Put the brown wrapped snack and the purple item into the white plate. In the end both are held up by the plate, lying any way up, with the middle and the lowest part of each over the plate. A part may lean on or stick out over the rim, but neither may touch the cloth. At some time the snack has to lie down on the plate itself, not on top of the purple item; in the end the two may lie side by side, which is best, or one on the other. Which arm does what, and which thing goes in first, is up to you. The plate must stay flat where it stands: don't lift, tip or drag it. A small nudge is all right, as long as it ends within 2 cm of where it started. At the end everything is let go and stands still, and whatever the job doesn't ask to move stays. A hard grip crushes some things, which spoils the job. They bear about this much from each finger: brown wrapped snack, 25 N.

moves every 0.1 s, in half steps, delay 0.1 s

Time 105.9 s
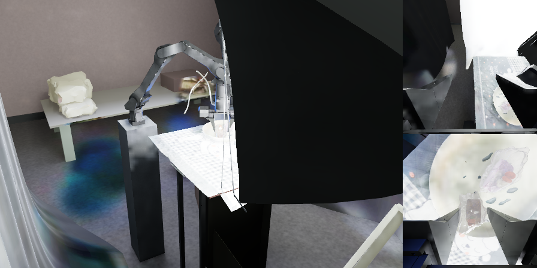C524 R516638562498600500600502499050 L576573589538562431413498451087

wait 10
R502486498
R505456497
R505422497
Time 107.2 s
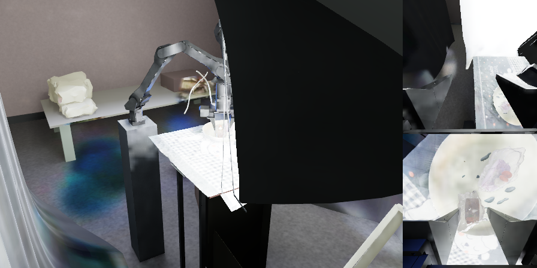C524 R516636561498600499600502499050 L576573589538562431413498451087

R500404500
R495410503
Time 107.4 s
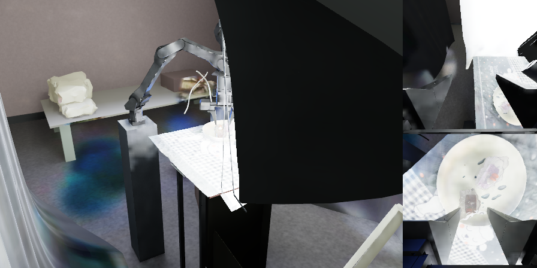C524 R517628561498600500600502499050 L576573589538562431413498451087

R493438505
R495474503
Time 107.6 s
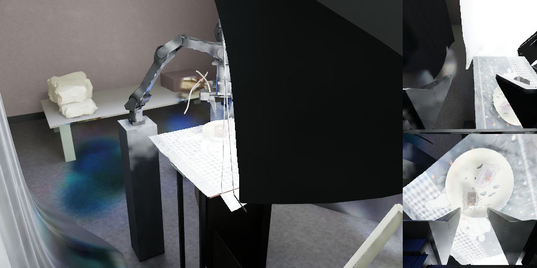C524 R516619561498600500600502499050 L576573589538562431413498451087

R498494500
hold
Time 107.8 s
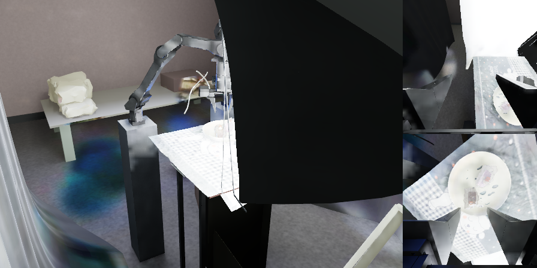C524 R516617562498600500600502499050 L576573589538562431413498451087

hold
hold
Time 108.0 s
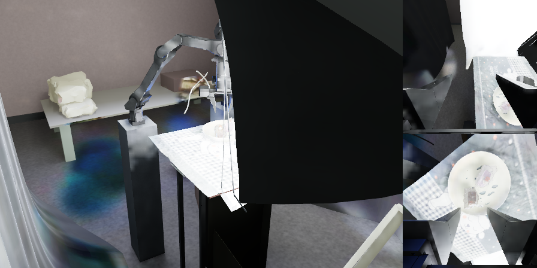C524 R516617562498600500600502499050 L576573589538562431413498451087

hold
hold
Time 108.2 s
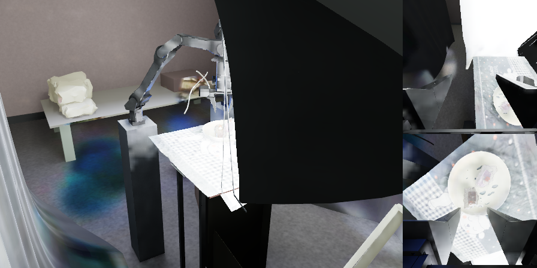C524 R516617562498600500600502499050 L576573589538562431413498451087

hold
hold
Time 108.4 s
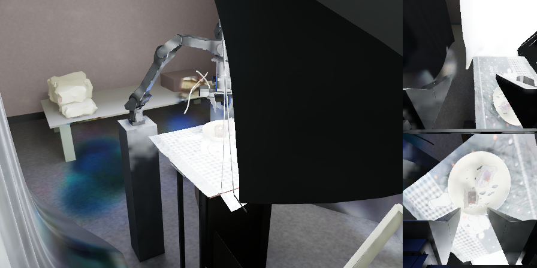C524 R516617562498600500600502499050 L576573589538562431413498451087

hold
hold
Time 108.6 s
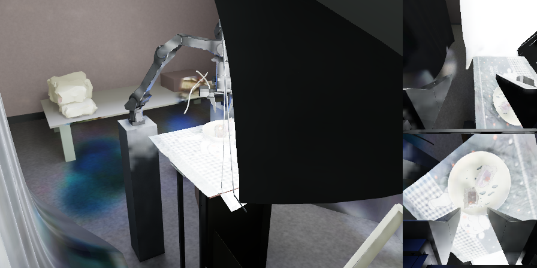C524 R516617562498600500600502499050 L576573589538562431413498451087

hold
hold
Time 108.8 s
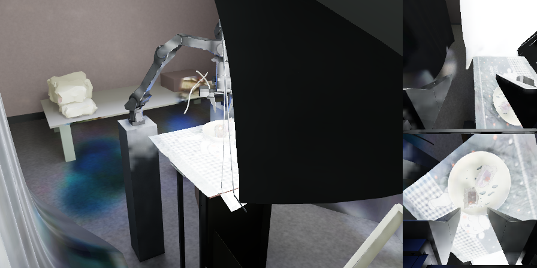C524 R516617562498600500600502499050 L576573589538562431413498451087

hold
hold
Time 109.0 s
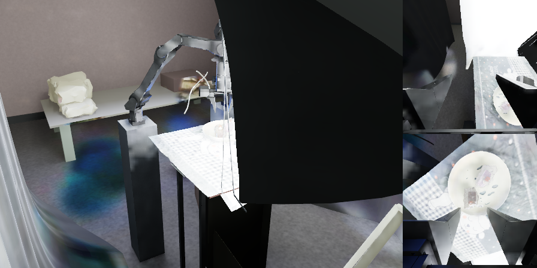C524 R516617562498600500600502499050 L576573589538562431413498451087

done
